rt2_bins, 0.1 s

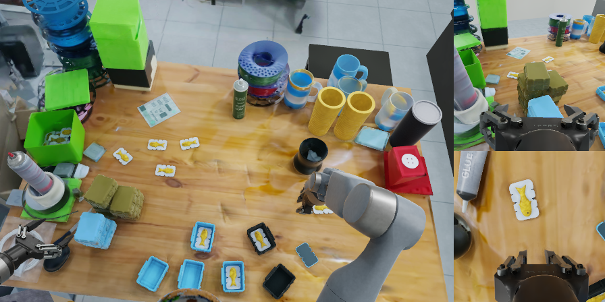R 503 -274 34, 13 14 -98, -99 8 -12, 33. L 292 454 223, 75 -31 -59, -37 -93 2, 103. Camera 42 -43 1233, 48 3 -88, 10 -99 2

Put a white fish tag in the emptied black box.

0 130 110 131 116 134 139 170 128 128 128 128 128 128 0
